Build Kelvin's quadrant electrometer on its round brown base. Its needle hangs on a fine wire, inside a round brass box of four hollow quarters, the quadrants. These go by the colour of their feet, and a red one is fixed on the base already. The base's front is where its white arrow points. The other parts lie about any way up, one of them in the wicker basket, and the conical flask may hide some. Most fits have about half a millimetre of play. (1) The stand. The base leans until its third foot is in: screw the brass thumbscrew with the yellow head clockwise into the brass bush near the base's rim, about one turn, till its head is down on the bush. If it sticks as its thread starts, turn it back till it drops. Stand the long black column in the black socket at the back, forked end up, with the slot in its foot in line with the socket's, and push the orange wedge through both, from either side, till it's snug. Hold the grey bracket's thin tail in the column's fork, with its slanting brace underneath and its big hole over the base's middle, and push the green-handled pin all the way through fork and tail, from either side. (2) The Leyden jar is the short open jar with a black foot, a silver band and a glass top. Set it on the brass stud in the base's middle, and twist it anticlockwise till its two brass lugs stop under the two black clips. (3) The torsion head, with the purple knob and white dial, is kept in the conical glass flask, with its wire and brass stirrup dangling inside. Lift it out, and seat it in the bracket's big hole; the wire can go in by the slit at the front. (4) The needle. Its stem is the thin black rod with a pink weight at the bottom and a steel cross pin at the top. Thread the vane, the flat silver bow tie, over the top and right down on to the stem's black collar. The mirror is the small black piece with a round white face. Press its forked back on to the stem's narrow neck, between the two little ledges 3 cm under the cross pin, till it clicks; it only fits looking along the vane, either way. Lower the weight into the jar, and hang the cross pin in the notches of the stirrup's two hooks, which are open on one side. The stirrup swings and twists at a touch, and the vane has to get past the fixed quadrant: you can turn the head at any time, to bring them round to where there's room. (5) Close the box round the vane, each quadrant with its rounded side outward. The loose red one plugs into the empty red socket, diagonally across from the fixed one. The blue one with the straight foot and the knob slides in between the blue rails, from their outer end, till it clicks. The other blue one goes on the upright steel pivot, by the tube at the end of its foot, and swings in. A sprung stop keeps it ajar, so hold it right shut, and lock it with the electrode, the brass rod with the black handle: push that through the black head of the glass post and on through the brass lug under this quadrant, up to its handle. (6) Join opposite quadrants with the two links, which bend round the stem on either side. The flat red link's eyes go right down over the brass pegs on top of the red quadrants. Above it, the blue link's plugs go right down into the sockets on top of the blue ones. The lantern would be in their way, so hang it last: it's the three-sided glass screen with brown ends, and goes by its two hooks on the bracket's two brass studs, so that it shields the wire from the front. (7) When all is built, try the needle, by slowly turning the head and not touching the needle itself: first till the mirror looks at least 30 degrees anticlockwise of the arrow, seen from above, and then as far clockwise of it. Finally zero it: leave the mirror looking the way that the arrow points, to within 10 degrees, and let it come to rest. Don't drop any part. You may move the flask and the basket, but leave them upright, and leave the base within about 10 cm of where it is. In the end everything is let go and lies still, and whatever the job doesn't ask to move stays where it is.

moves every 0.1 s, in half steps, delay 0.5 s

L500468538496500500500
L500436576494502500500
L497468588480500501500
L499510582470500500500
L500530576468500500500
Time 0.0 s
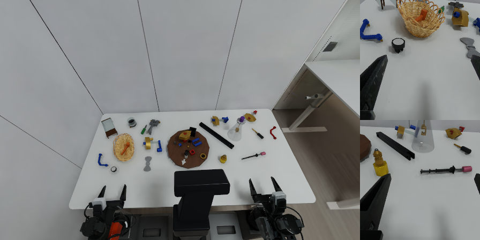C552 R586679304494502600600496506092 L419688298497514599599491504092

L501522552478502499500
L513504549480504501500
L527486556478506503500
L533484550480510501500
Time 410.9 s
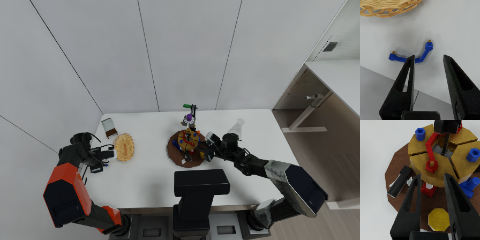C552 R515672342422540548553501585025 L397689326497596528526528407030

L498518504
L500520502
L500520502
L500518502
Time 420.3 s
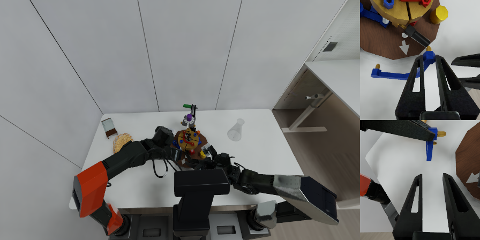C552 R502665318419536545558550564022 L496663328553576537583465456013

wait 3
R483508509
R471514516500498500500
R473518515
R477520515
R477516515500498500500
R479514515
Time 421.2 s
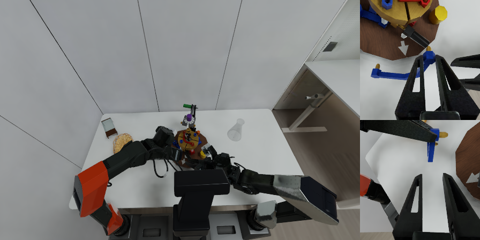C552 R502665318419536545558550564022 L496664328553576537582465456013

R485514511
R487512511
R487508511
R489506509
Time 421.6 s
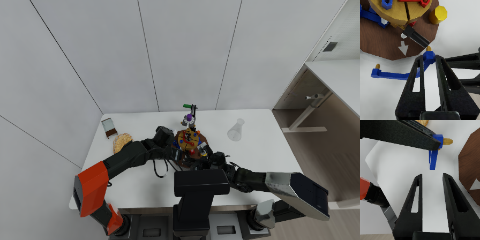C552 R498666321418535545557550565022 L496664328553576537582465456013

R487508509
R485506509
R487508509
R494506506
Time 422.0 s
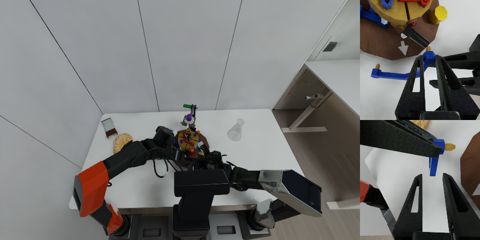C552 R495668322418535545557551565022 L496664328553576537582465456013

R498504504
R498502504502500500479
R498500504502500500479
R500502502500500498491
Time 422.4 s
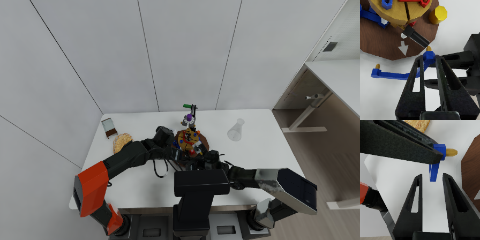C552 R493669323418535545557551565022 L496664328553576537582465456013

R498504502500498498495
R498502502500498500495
R498502500500500500495
hold
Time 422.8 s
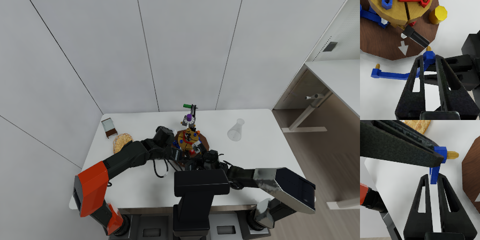C552 R493669324418534545557551565008 L496664328553576537582465456013

hold
hold
hold
L500500498500500498514
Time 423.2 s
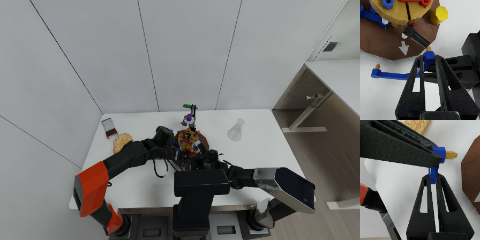C552 R493669324417535545556551565006 L496664328552576537583465456013

L500502498500500498511
L490488495500500500508
R502496500 L476474495
R502494500 L465452486
R502494500 L459440478
L471458486
L486482497
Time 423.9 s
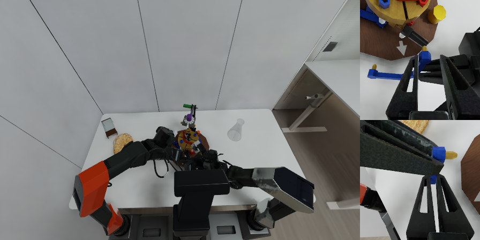C552 R492670324418535544557551565006 L497664327553576536582464455023

L494500504
L494504504
L494504504
L496504502
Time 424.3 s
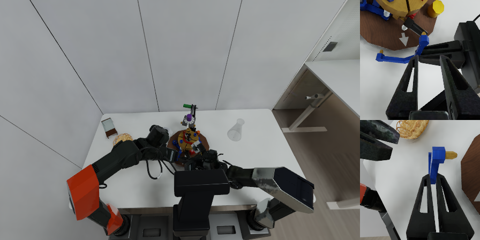C552 R492670324418535544557551565006 L492656323553576536582464455023

hold
hold
hold
hold
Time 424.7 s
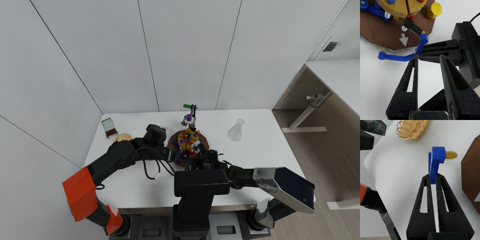C552 R492669324418535544557551565006 L491655323554576537582464455023

R510500509487500511495 L488502507509506490518
R519498515477498521495 L473502513515510479518
R528500528473502525495 L461500512519510475528
R530502532473502525495 L461498510523512477519
R530504534473500525495 L465502510525512481524
R532506536471500524495 L467502512525510483516
R532510538469500522495 L467500510527508483522
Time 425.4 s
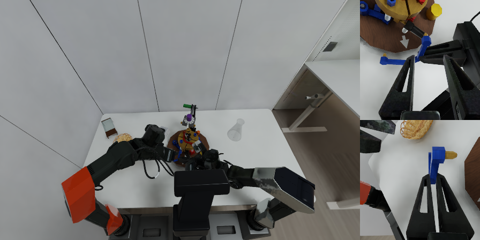C552 R493669324415533541553556564006 L490656324558573537579463451035

R532512538469498520495 L469500510529508486515
R534512538471496520495 L469500508531508488513
R534512540469494520495 L471502510531508490507
R536516542467494518495 L471502510531508490500
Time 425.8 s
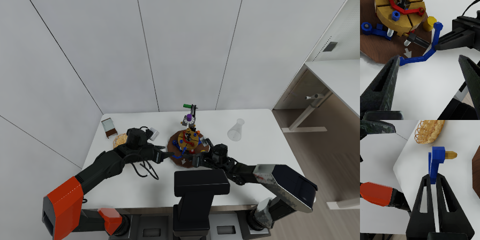C552 R498667328409523533538576552006 L484655327572557541567461437068

R536516544469494516495 L471502510531508492500
R537516546467490514495 L471502508532506494500
R537516546467488514495 L473500509532504496500
R539516552467488512495 L473502509532506498500
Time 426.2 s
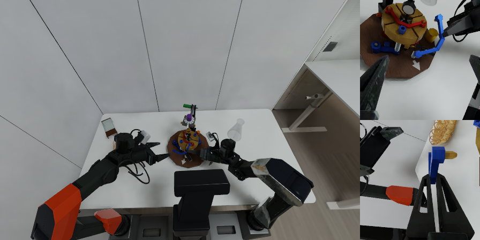C552 R502667332404514525524589539006 L479655328579542545559468426088

R537518550469486508495 L475502509532506498500
R526518540480494503495 L484502507518502499500
R506516536490500499495 L494506504
R492510530492498500494
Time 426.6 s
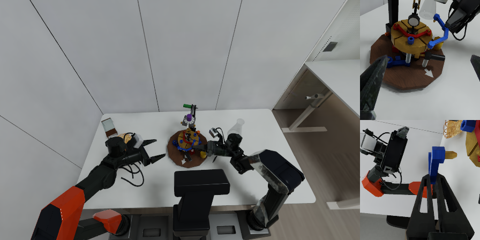C552 R509667338401504512506598518006 L474655330584525547552485416091

R488506527494498500495
R491510524
R491510520
R491510518
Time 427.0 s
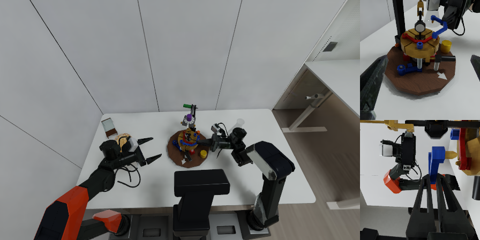C552 R515668345400500504500600503006 L470655332586517548549499413091

R491510516
R491510516
R493508514
R496508508
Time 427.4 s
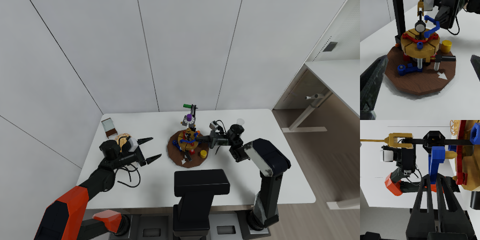C552 R513668349400500503500600502006 L470655332586516548549499413091

R496506504
R498504502
R498504500
R498504500
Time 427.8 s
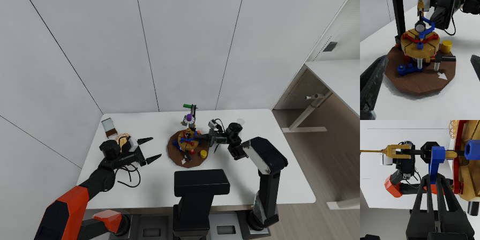C552 R512669352400500503500600502006 L470655332586516548549499413091

R498504502
hold
hold
hold
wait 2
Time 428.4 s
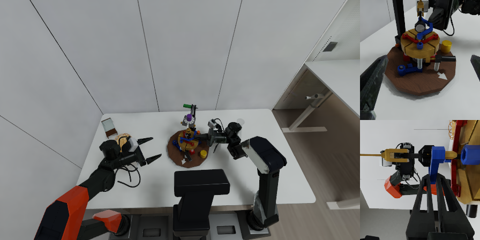C552 R512670353400500503500600501006 L470655332586516548549499413091

R502502500
R502504500500502500495
R502510500
R502512498
R502516500
R502518500
R502514500
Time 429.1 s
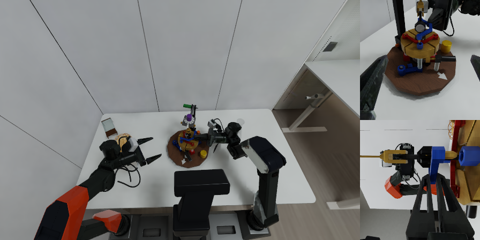C552 R511670353400500503500600500006 L470655332586516548549499413091

R502508502
R502504502
hold
hold
